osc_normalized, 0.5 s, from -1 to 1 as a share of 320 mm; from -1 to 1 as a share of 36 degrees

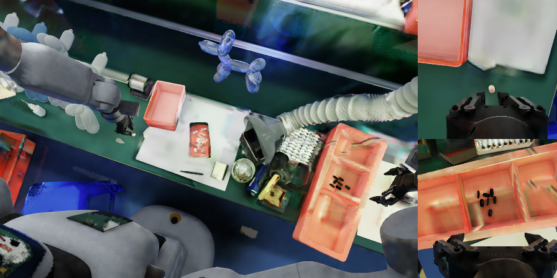R 437 -671 150, 4 10 -99, 94 -35 0, 100. L 383 213 28, -1 0 -100, -98 -21 1, 23. Camera 144 -198 966, 31 11 -94, 33 -95 0

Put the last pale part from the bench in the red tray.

[0.000, 0.000, 0.000, 0.000, 0.000, 0.000, -1.00, 0.001, 0.000, -0.040, 0.004, 0.005, 0.004, 0.64]
